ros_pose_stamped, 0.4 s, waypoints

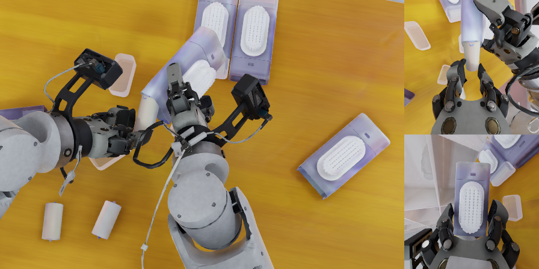R 493 97 152, 84 33 -43, -26 -44 -86, 82. L 398 149 156, 40 -55 -73, -31 -83 46, 25. Camera 215 5 996, 23 5 -97, 22 -98 0
right_pose: {position: {x: 0.4925, y: 0.0968, z: 0.1518}, orientation: {x: -0.765, y: 0.359, z: -0.367, w: 0.390}}
right_gripper: {position: 0.0817}
left_pose: {position: {x: 0.3980, y: 0.1491, z: 0.1561}, orientation: {x: 0.925, y: -0.094, z: 0.246, w: 0.275}}
left_gripper: {position: 0.0253}

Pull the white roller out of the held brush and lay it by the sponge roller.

right_pose: {position: {x: 0.4977, y: 0.0927, z: 0.1557}, orientation: {x: -0.760, y: 0.362, z: -0.374, w: 0.390}}
right_gripper: {position: 0.0427}
left_pose: {position: {x: 0.3888, y: 0.1465, z: 0.1509}, orientation: {x: 0.928, y: -0.101, z: 0.231, w: 0.275}}
left_gripper: {position: 0.0000}
